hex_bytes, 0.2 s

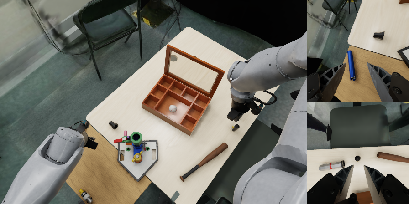R 346 797 351, 19 96 -19, -70 0 -71, 24. L -282 822 283, -12 89 45, 90 29 -33, 52. Camera 902, 0 88 47, 100 0 0

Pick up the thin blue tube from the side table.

8137F68097F17F27F0AFB8087A882275C79D7714FA
